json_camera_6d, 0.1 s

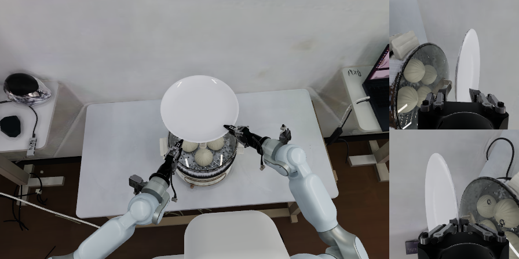R 121 -10 1215, -68 -37 63, 30 65 70, 7. L -50 60 1155, 36 -61 71, 11 -73 -68, 46. Camera 1390, -2 -47 -88
{"right": {"position": [0.121, -0.010, 1.215], "rotation": [0.670, -0.665, 0.330, 0.298, 0.648, 0.701], "gripper": 0.007}, "left": {"position": [-0.050, 0.060, 1.155], "rotation": [-0.926, -0.325, 0.194, 0.113, -0.726, -0.679], "gripper": 0.046}}

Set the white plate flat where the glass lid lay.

{"right": {"position": [0.121, -0.010, 1.215], "rotation": [0.670, -0.665, 0.330, 0.298, 0.648, 0.701], "gripper": 0.000}, "left": {"position": [-0.042, 0.046, 1.176], "rotation": [-0.925, -0.333, 0.183, 0.123, -0.718, -0.685], "gripper": 0.036}}
